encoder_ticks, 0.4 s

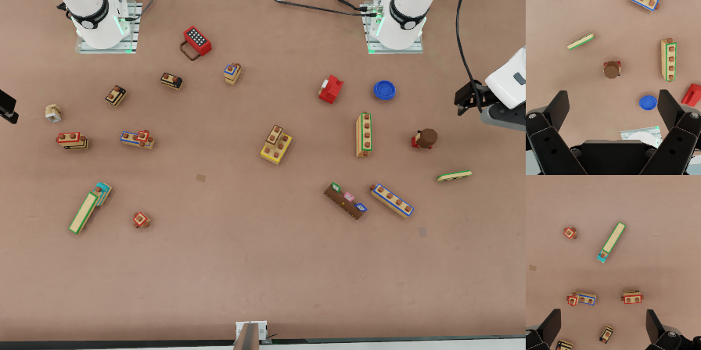R joints 2 0 2 -93 1 94 5, 564 -485 441, 1 2 -100, -4 -100 -3, 88. L joints -2 -1 -3 -103 5 97 9, 536 496 391, -6 9 -99, -27 -96 -7, 88. Camera 885 16 1050, -32 2 -95, 1 100 2
2070,2050,2065,991,2058,3115,2108,88,2029,2034,2014,880,2104,3155,2155,88

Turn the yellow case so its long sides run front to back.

2070,2050,2065,991,2058,3115,2108,88,1991,2056,1976,840,2087,3206,2099,88
